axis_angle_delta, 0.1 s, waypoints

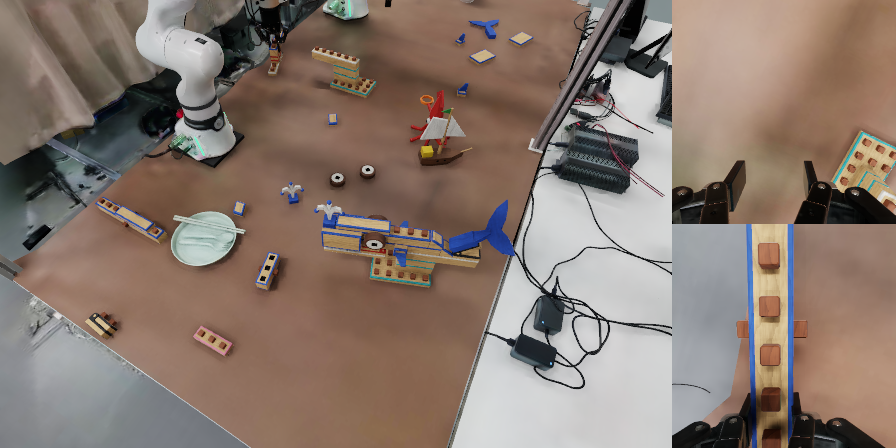R -99 1 68, -2 1 -100, 92 40 -1, 32. L 294 219 247, -1 1 -100, 45 -89 -1, 52. Camera 838 -1160 901, -28 50 -82, 88 48 -1

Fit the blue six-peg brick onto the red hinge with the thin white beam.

right position: 0.0 0.0 0.0; rotation: 0.49 -0.68 0.54 0.3; gripper: 5.2
left position: 0.0 0.0 0.0; rotation: 0.75 -0.58 -0.31 0.2; gripper: 5.3
